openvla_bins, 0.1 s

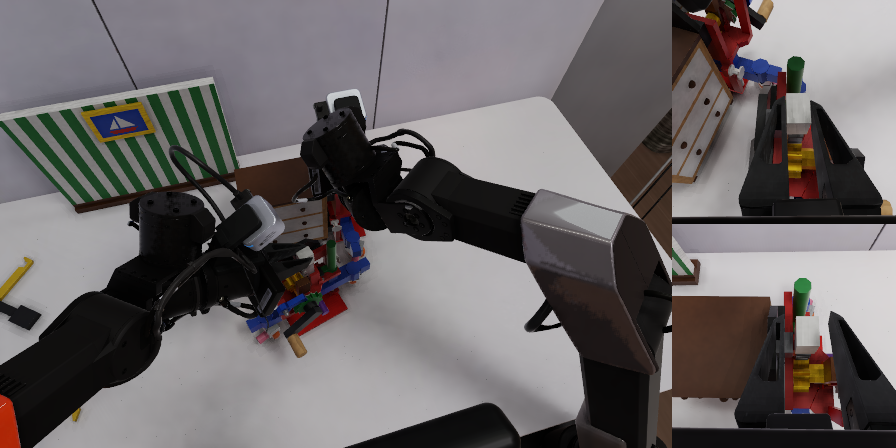R 3 -101 634, -20 -42 89, 97 -20 13, 26. L -44 41 556, 73 -14 67, 55 71 -44, 14. Camera 663, 0 -52 -85

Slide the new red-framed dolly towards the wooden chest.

127 129 124 129 127 128 73 128 128 127 128 128 128 0
